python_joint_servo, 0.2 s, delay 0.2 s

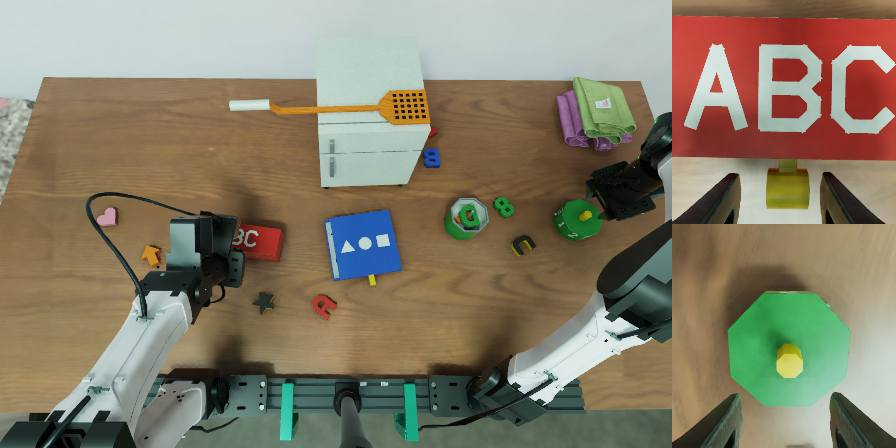R joints -33 124 103 -62 7 39, 363 -518 101, 4 -18 -98, -96 -28 1, 41. L joints -1 70 28 -22 3 7, 259 241 59, 43 -6 -90, -14 -99 0, 39. Camera 67 33 794, 34 -1 -94, 0 -100 1
right.servo_j([-0.576, 2.158, 1.800, -1.077, 0.123, 0.683])
right.gripper.move(0.041)
left.servo_j([-0.022, 1.230, 0.490, -0.378, 0.060, 0.115])
left.gripper.move(0.039)

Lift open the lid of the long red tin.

right.gripper.move(0.042)
left.servo_j([-0.026, 1.224, 0.483, -0.368, 0.054, 0.105])
left.gripper.move(0.009)
